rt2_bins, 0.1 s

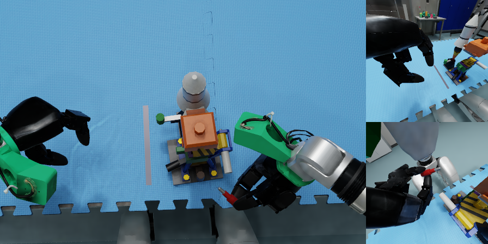R 190 -74 154, -64 74 -23, 47 13 -87, 13, tips -2 73 132, -2 94 130, -43 38 56. L 300 201 191, -17 -32 -93, -61 78 -16, 35, tips 10 -65 134, 8 -104 135, -37 -38 67. Camera 79 29 1040, 29 -2 -96, -7 -100 0

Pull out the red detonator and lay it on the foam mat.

0 129 125 127 121 118 137 255 128 128 128 128 128 128 128 128 128 128 128 128 128 128 128 155 128 128 128 128 128 128 128 128 128
